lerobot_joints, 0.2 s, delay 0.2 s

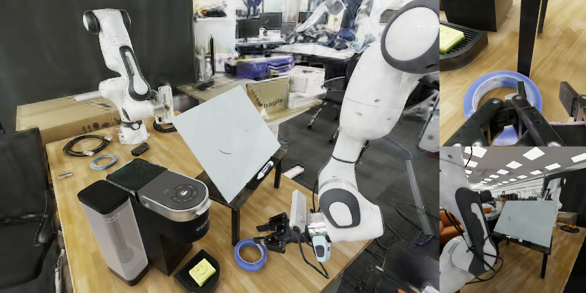R joints -30 44 7 -137 135 122 -6, 512 -51 61, 81 34 -47, 39 -92 1, 44. Camera 244 414 698, 59 -64 -50, -75 -66 -3
{"j1.pos": -29.7, "j2.pos": 44.0, "j3.pos": 7.0, "j4.pos": -136.6, "j5.pos": 135.2, "j6.pos": 122.2, "j7.pos": -5.8, "grip.pos": 50}

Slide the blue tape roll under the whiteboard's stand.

{"j1.pos": -29.8, "j2.pos": 44.4, "j3.pos": 7.0, "j4.pos": -136.3, "j5.pos": 133.6, "j6.pos": 122.2, "j7.pos": -4.6, "grip.pos": 50}
